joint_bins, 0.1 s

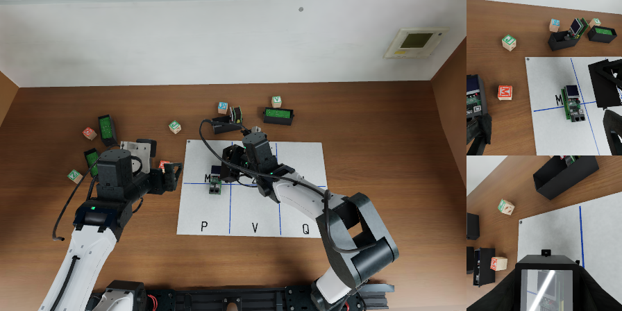R joints 28 99 54 6 -7 48, 400 -16 104, 61 47 -64, -5 -78 -62, 40. L joints -7 62 46 -25 13 -7, 320 171 202, 70 -31 -64, -20 -95 25, 94. Camera -6 -3 899, 45 -2 -89, -3 -100 0

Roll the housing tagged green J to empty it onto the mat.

120 134 125 154 107 144 69 124 128 116 153 135 102 252
